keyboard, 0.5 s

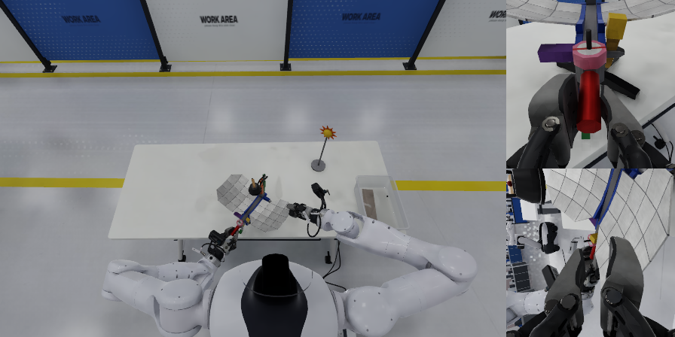R 125 1044 493, -72 44 53, 51 86 -3, 21. L -110 1183 449, 58 -1 82, 82 -1 -58, 17. Camera 1335, -2 84 55, 100 3 0

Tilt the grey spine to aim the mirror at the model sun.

R> d37 f33 s26 i4 e9 j8 L> a8 w3 e2 x17
